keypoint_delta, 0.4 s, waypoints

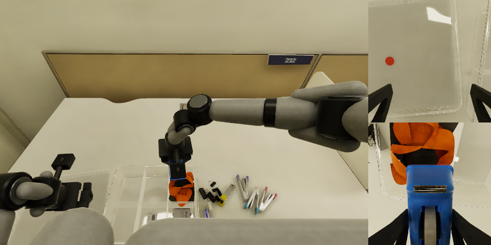R -27 534 349, 0 100 1, -99 0 -12, 46. L -322 535 224, -3 94 35, 100 1 7, 89. Base. Camera 653, 0 70 71, 100 0 0

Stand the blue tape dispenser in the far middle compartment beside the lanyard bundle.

R435504457491500490510500506 L500500500500500500500500500
